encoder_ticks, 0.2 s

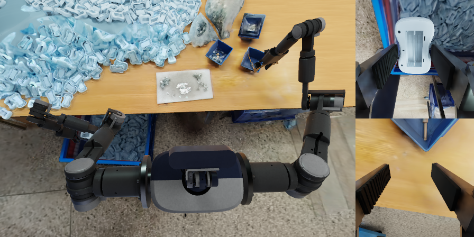R joints -27 58 69 -81 47 126 3, 572 -421 136, 11 2 -99, 24 -97 0, 59. L joints -128 -90 33 -108 32 138 -18, 271 602 -58, 0 -25 -97, 100 -3 1, 47. Camera 2 58 1090, 30 -1 -95, -3 -100 0
1741,2705,2828,1125,2587,3478,2083,59,592,1023,2424,822,2417,3617,1847,47

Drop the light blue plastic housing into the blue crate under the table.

1741,2705,2828,1125,2587,3478,2083,60,592,1023,2423,822,2417,3617,1847,43
